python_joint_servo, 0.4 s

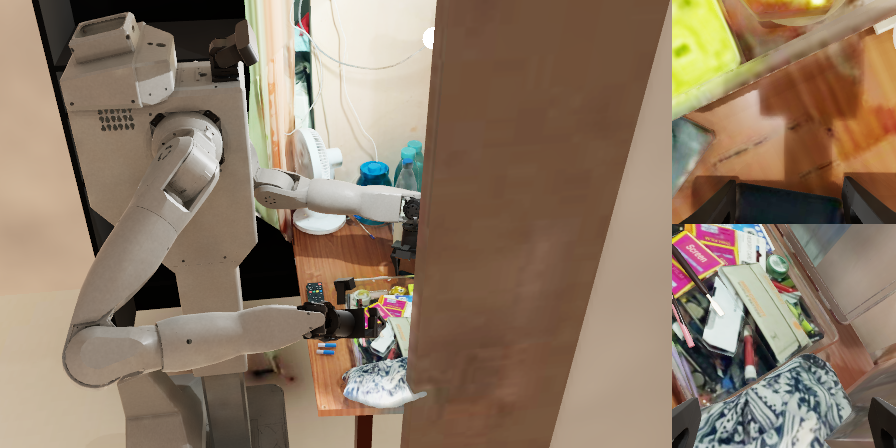R joints 51 -49 -25 128 -8 -10 32, 379 -342 216, 66 48 -58, 74 -51 43, 88. L joints 23 12 -25 -71 -52 -8 90, 581 84 13, -13 -29 -95, -89 45 -1, 55. Camera 144 -1528 1330, 11 82 -56, 99 -13 0
right.servo_j([0.881, -0.864, -0.440, 2.237, -0.134, -0.183, 0.564])
right.gripper.move(0.088)
left.servo_j([0.403, 0.209, -0.444, -1.247, -0.905, -0.142, 1.572])
left.gripper.move(0.055)

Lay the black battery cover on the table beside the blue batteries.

right.gripper.move(0.089)
left.servo_j([0.360, 0.262, -0.437, -1.392, -0.879, -0.114, 1.534])
left.gripper.move(0.013)
